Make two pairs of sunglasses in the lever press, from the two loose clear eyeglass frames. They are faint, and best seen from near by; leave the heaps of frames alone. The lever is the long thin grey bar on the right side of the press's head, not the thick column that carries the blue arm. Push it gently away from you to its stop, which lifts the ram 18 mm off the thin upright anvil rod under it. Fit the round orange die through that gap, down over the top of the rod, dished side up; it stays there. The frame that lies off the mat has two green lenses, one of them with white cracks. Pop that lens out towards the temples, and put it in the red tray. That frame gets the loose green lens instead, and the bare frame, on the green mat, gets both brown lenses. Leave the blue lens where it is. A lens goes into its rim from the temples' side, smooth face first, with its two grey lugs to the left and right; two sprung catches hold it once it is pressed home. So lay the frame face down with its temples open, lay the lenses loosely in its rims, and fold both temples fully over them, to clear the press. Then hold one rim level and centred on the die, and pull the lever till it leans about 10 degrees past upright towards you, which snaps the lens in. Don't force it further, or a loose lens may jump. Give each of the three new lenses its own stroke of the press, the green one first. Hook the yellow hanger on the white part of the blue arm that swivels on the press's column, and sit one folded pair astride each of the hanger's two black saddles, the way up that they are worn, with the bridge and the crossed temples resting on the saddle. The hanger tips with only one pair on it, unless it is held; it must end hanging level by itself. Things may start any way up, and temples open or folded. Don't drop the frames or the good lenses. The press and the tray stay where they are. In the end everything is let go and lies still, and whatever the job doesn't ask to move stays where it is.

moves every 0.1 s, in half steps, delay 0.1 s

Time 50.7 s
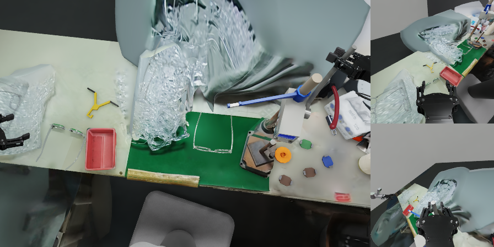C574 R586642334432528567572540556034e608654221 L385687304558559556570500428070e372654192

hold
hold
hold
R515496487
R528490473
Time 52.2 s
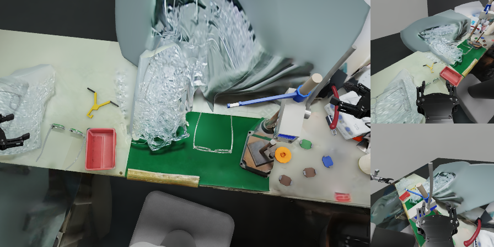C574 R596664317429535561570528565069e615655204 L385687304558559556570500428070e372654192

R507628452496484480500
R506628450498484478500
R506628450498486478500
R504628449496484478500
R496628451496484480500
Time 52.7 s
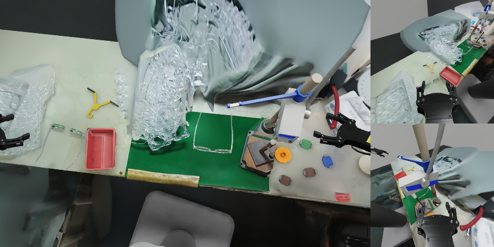C574 R598695305430550551565514575069e615660198 L385687304558559556570500428070e372654192

R493626454497486482500
R489630455497486484500e497514490
R484628459500486485500e494516495
R481620464500488485500
R476610469501490489500
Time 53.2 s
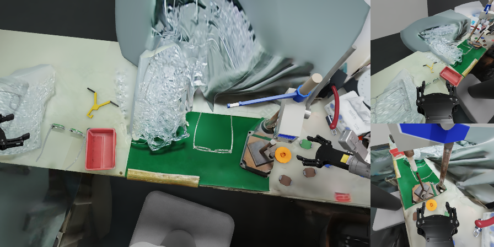C574 R596726295433561543556503583069e614664195 L385687304558559556570500428070e372654192

R479582477500492494500
R485558484499496496500
R492526494
R496512495
R499504498
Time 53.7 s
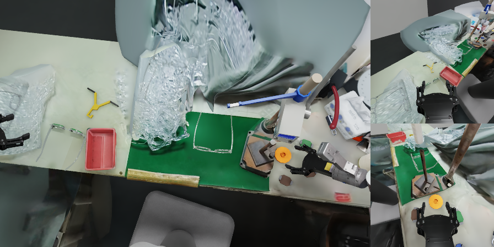C574 R593741291435564540552500586069e612668196 L385687304558559556570500428070e372654192

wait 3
R492516509
R486530517
R480536518
R482534516
R487524512
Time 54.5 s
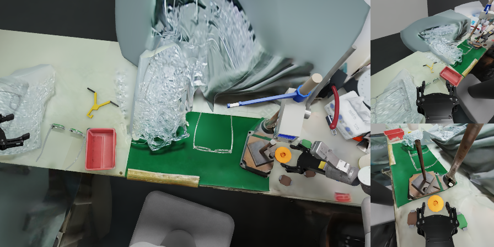C574 R591747293435564540552500586069e610671199 L385687304558559556570500428070e372654192

R490518507
R495510504500500500479
R497502503500500500479
R500500500500500500486
R500500500500500500490
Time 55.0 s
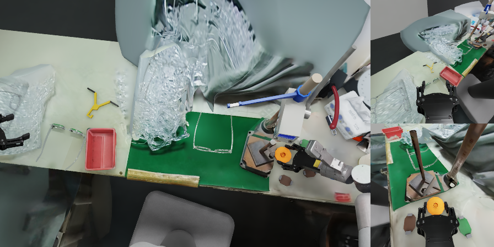C574 R589750295435564540552500586059e609673201 L385687304558559556570500428070e372654192

R500500500500500500490
R500500500500500500490
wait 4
R500480500 L520504496496500495500
R500462500 L538508495491500490500
R504456499504496499490 L572514489485502484500
R505456496509494495490 L598518486481502476500e504524501
R502462487518486491490 L620522482478502473500e505532503
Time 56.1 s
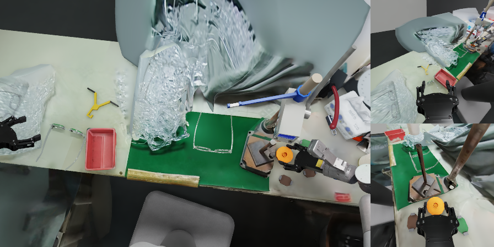C574 R589745294434564539550499586059e611670198 L395690302563558551569488429070e372655192

R502466477527478486490 L627520484476502469500
R497466470534472482490 L630522481476504469500
R492462467539468478490 L628524481475502470500
R482462468539468478490 L629524479475504470500
R473464470539468478490 L629522479476504469500
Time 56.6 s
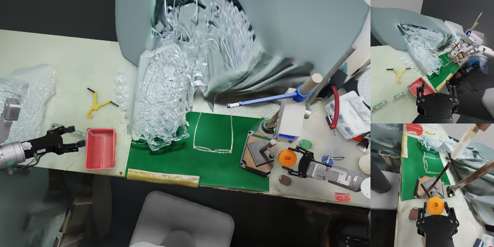C574 R587735288435563543526465590059e615664189 L427695298578549539561454436070e373662194

R464464477539466478490 L630522481475504470500
R459464481539466478490 L629522479475504470500
R452464485542468479490 L629522479476504469500
R446466487542468479490 L629520479476504469500
R438468489540466480490 L627520479475504472500
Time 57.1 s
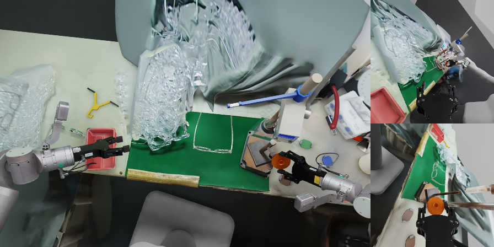C574 R577727284434559546489431572059e617659181 L460702294590533529544425449070e374671201

R436468494540466480490 L623518479477504471500
R430470497542466479490 L615516481480504473500
R427470498542468479490 L608518483478504475500
R421472500542468479490 L602516485480502475500
R418474503542466479490 L602512487480500475500
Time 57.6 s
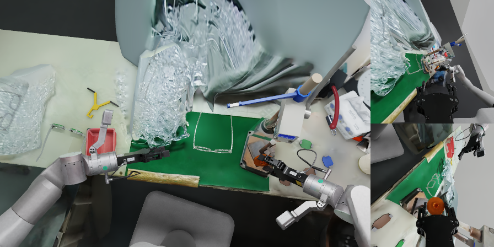C574 R560720283432555548455417533059e617659178 L489707289596516522523409466070e378682213

R412474507542466479490e490536509 L579508492484500480500
R411472509542468479490e487540514 L555502494492502486500
R406474507541468482490 L525502501496500493500
R406478507540466480490 L509500502
R405478511542466479490
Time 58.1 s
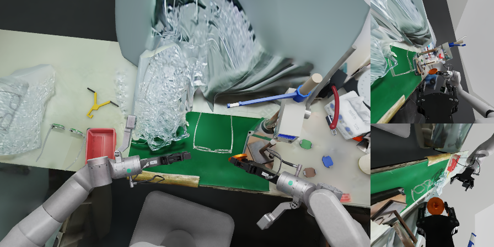C574 R539715285429553547435426485059e614666182 L503709287598506520510404476070e387693215

R404476513542466481490
R407478510539466482490
R414480511537468483490
R434482509528478488490
R454486505519484494490
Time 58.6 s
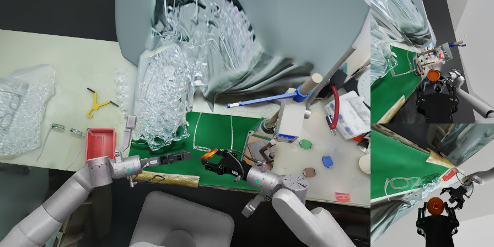C574 R518713287426551543433451444059e610674192 L503709287598505521510403476070e387694215

R478492504510492497490
R493494504
R501496504
hold
Re497508497
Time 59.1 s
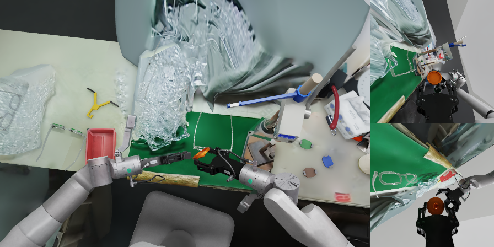C574 R513711287424550542436456437059e609675195 L504709287598505521510403476070e387694215

Re497508497
hold
hold
hold
L516502504501508502500
L532504509499516504500
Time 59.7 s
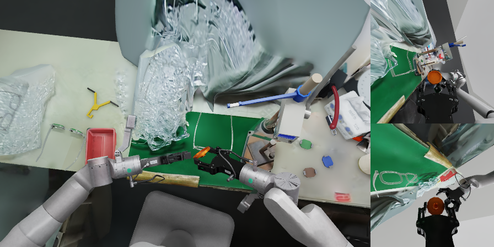C574 R513711288425550543435456437059e609676195 L504709287598506520510403476070e387694216

L539500512501514504500
L539498512501510502500
L535500506
L528500504
L515500500502500499478
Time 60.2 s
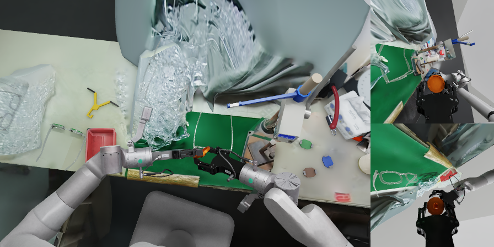C574 R513711288425550543436456437059e609676195 L513710289599508511511404476070e393699225

L504500499502500499478
L500500500500500500485
L500500500500500500488
L500500500500500500488
L500500500500500500488
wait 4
R500500500500500500514
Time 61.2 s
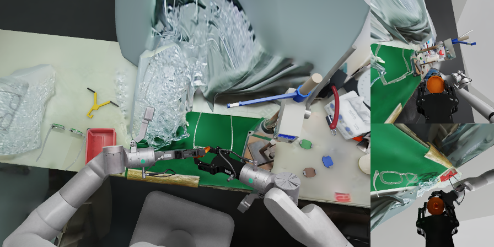C574 R514711288425550543435456437059e609676195 L514710289599508511510404475060e394700225

R500500500500500500512
R500500500500500500509
hold
hold
hold
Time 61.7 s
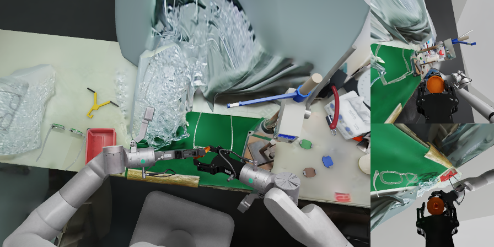C574 R514711288425550543435456437069e609675194 L514710289599508511510404475060e394700225

hold
R512490492
R527482484
R552470472
R568460463
R586450458
R596446451
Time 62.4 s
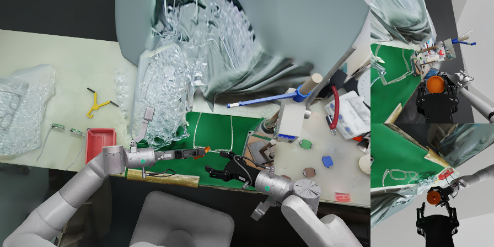C574 R524703281424549542437455437069e614665185 L514710289599508511510404475060e394700225

R604446449 L510500499508500506490
R605446446 L519500501515500510490
R600450450 L537492500527500515490
R593454454500504494500 L551494498537500520490
R570468467 L561486495542502523490
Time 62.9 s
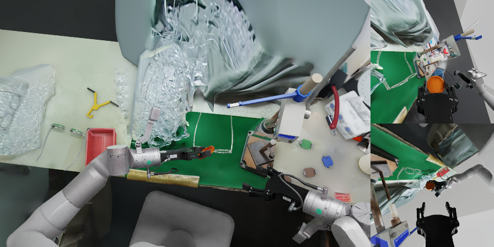C574 R546687268423548542437455436069e617639166 L519711290598517514521410461060e397701227

R550482479 L565486496545502524490
R527496494493504506461 L568482497547502524490
R516510504487506512461 L567484495547502524490
R509524510478510523473 L567484493547502526490
R508532514472514533491 L569486492545502526490
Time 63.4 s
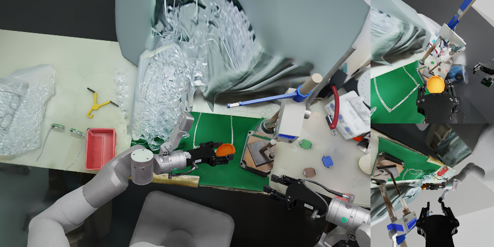C574 R555685265422547542437448442035e616631162 L534711291591534525541442430060e407706236

R511540518468518539500 L571484492545504524490
R513542517464518540500 L569486492547504526490
R513544517464518540500 L563490494543502525490
R511542518464518542500 L562492490538502522490
R511544518464518540500 L546494493528502517490
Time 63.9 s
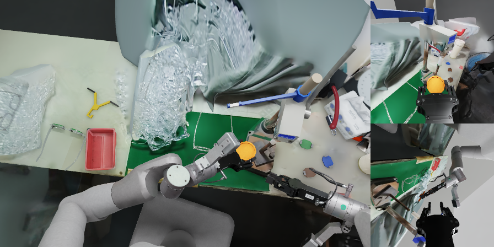C574 R558693269415530543456415472030e618643168 L550709291581542541551487415060e423708246

R513544517464518540500 L531496493518502511490
R513544517464516540500e492562515 L515498500510500505490
R511546518464516540500e489562514 L506498498
R511544518464518542500
R511548516462518540500
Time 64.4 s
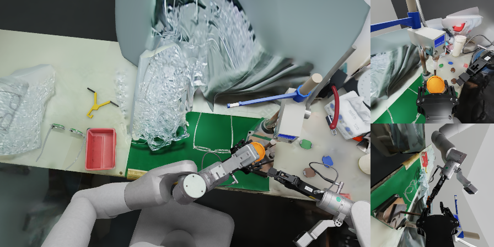C574 R562702274414512550490401507030e616657172 L555708290578543546550500414060e430708249

R511546516463518538500
R510546514463516538500
R510546514464516540500
R511544516464516540500
R511542516466516539500
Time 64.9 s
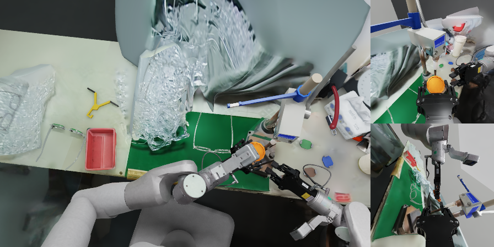C574 R565712279421499562530413538030e614666176 L555708290578542546550501414060e430708249

R511542516467516537500
R508542514465514537500
R506540515467514537500
R506538515468514534500
R506538515468512534500
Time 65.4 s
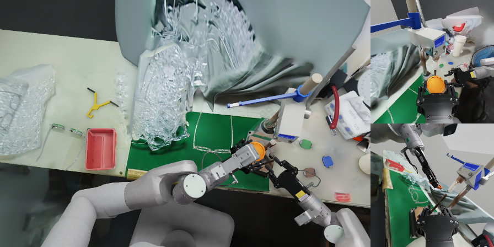C574 R569722284434494575565445553030e612670180 L555708290578542546550501414060e430708249

R508536514468514534500 Le495494510
R509538516466514535500 Le495494510
R506536513468512534500e490520495
R504534513470512534500e487522491
R504528507478512525500
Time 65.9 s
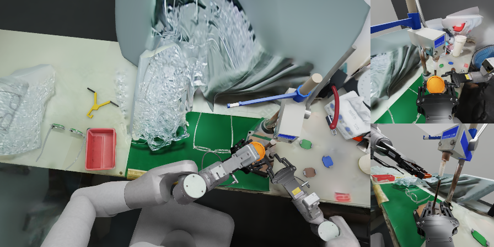C574 R573731289447498584584486553030e611673182 L555708290578542546550501414060e430707251

R496520501486506517500
R498508501494502508500
R495504497
R497502497
hold
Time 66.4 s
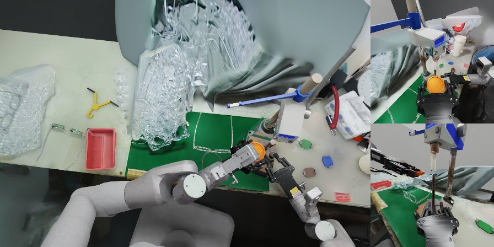C574 R573734289451500587587499549030e610674181 L555708290578542546550501414060e431707251

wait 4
L512498505499500502490
L522498510499500504490
L529492512499500504490
L527494515500500506490
L525494516
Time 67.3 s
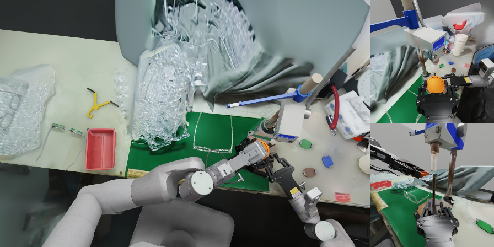C574 R573734289451500587587500549030e610674181 L559709291576546545550502414060e435707252

L521494515
L520496513
L520496511
L520498511e512486521
L520498513e511484524
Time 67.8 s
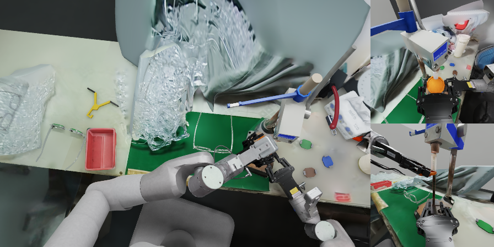C574 R573734289450500587587500549030e610674181 L564708295576547545550502414060e441705255

L518498513
L517498514
L509500510
L502500508
L500506506
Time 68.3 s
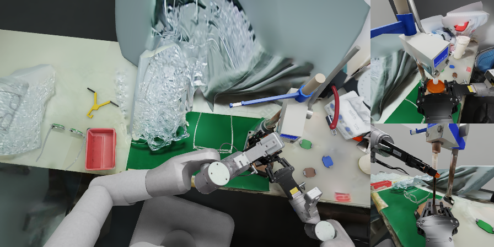C574 R573734289450500587587500550030e610674181 L568707296576546545550502413059e444703258

L500510506
L497512505
L495514504
L497512503e494494508
L499512502e496494509
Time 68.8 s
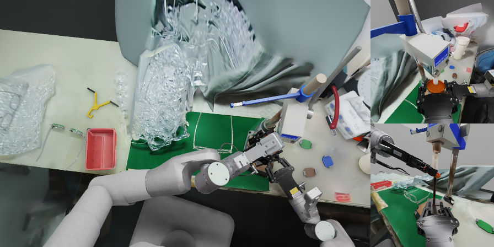C574 R573734289450500587587500550030e610674181 L568707296577545545550502413059e444703258

L499512504
L501512504
L498514507
L496514507
L493514506
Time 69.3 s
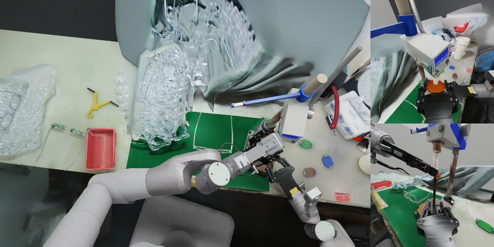C574 R573734289450500587587500550030e610674181 L569707296577545545550502413059e443702260

L492512507
L493514504
L497516503
L497518503
L497522503e493496506
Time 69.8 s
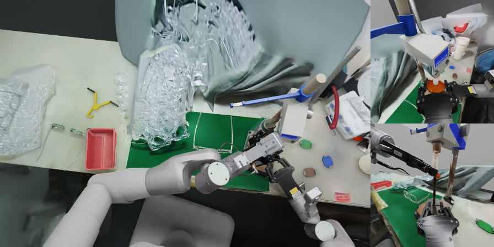C574 R573734289450500587587500550030e610674181 L569707296577545545550502413059e443702260

L495520504e493496506
L495520504
L495520504
L495520504
L495520504
L495520504
L495520504
L495520504
L495520504
L495520504
L495520504
L495520504
L495520504
L495520504
L495520504
L495512504
L493506504
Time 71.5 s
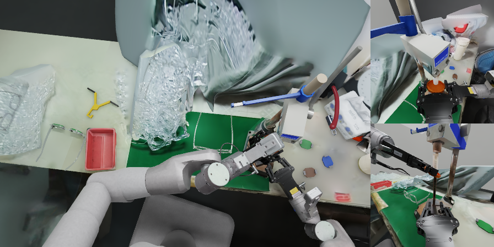C574 R573734289450500587587500550030e610674181 L569707296577544545550502413059e443701261

L490510503
L490514501
L496512499
L501512498
L504512499
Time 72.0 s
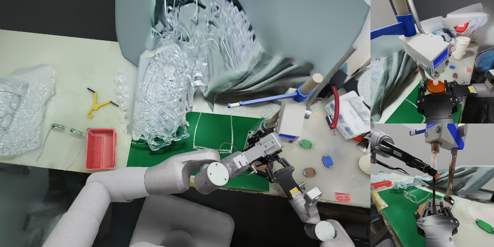C574 R573734289450500587587500550030e610674181 L568707296577545546550502413059e442701261

L503512503
L500512506
L496514509
L492514507
L489514505
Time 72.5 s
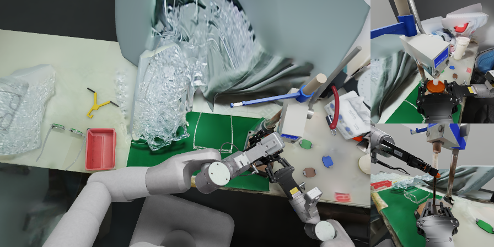C574 R573734289450500587587500550030e610674181 L569707296577545545550502413059e443701261

L491514505
L496516501
L496518501
L496522501
L497522503
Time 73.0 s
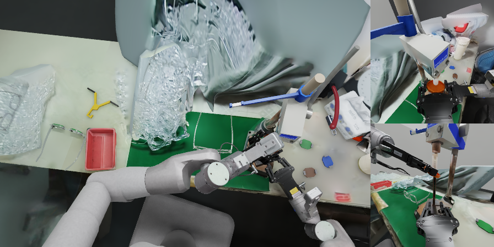C574 R573734289450500587587500550030e610674181 L568707296577544545550502413059e442701261

L496520501e495496506
L494520502
L495520504
L494520502
L494520502
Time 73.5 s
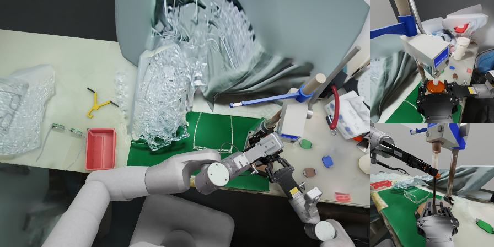C574 R573734289450500587587500550030e610674181 L569707296577544546550502413059e442701262

L494520502
L494520502
L494520502
L494520502
L494520502
L494520502
L494520502
L494520502
L494520502
L494514502
L494506502
L492510500
L489514499
L497512497
L503512495
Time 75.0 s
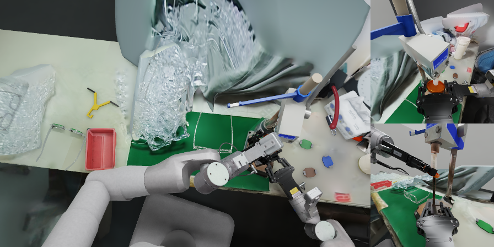C574 R573734289450500587587500550030e610674181 L568707297577545546550502414059e442701262

L506512498
L507512502
L502514506
L496514509
L490514507
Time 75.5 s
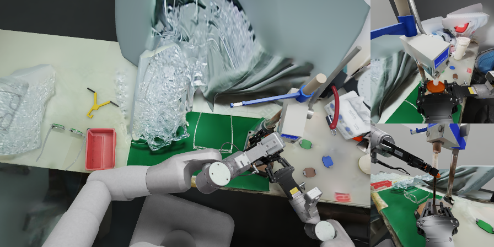C574 R573734289450500587587500550030e610674181 L569707297577545545550502413059e443700262

L485514506
L490516503
L496518499
L498520501
L498522501
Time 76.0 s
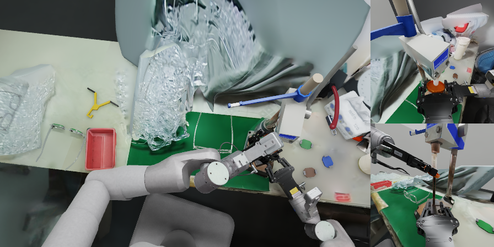C574 R573734289450500587587500550030e610674181 L568707297577544546550502413059e442700262

L496522499
L496522499
L496520501
L496520501
L496522499
L496522499
L496520501
L494520502
L494522500
L496522499
L496520501
L494520502
L494522500
L496522499
L496520501
L494514500
L493510498499500502490
L493504498
L494500495500500500490
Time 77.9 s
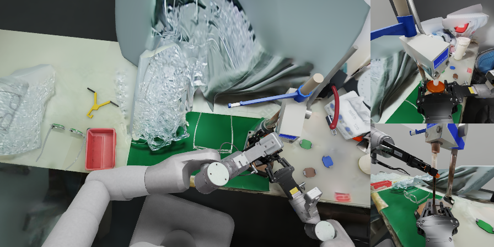C574 R573734289450500587587500550030e610674181 L568707297577544546550502413059e442701262

L496498495502500493490
L497500497505500488490
L496504495508500483490
L496502495508502479490
L496506493508502477490
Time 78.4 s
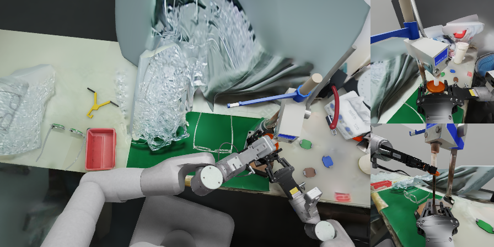C574 R573734289450500587587500550030e610674181 L567706297581533548551501414059e437702261

L497506497508500479490
L499506496506500479490
L499504496508500479490
L497504497508500479490
L496504495508500477490
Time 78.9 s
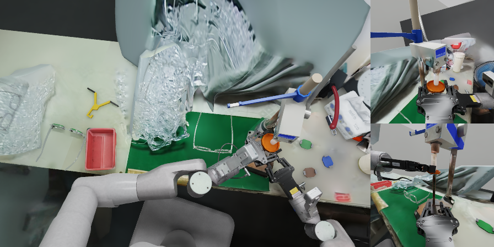C574 R573734289450500587587500550030e610674181 L567705297586511550550498414059e432704257

L497504497508500477490
L499504496508502479490
L499504496507502481490e507516473
L501504496506500484490e509516474
L500504500501498489490
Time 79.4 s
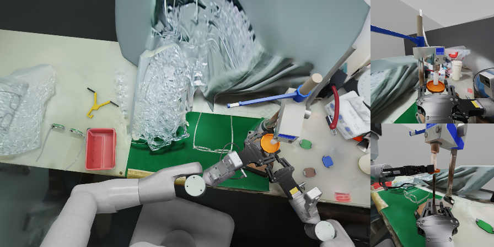C574 R573734289450500587587500550030e610674181 L566705296587489549549495413059e431706253

L502504499
hold
hold
hold
hold
hold
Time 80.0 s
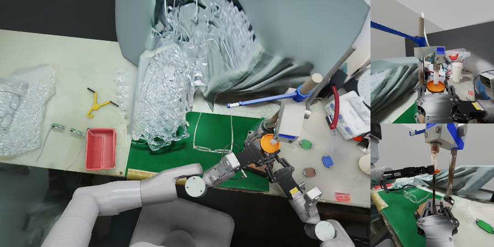C574 R573734289450500587587500550030e610674181 L567705296586487549549494413059e432707251

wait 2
L503500503
L508500506
L510500507
L512498507
L508496506
